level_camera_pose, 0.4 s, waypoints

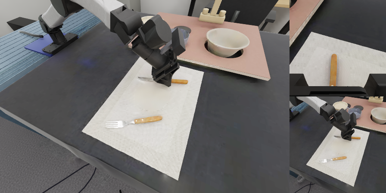R 87 355 338, 74 67 -6, -9 2 -100, 38. Camera 373, -1 81 59, 100 2 0
R522589335574567494491502400038

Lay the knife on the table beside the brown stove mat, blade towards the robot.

R523589335574566493490501401038
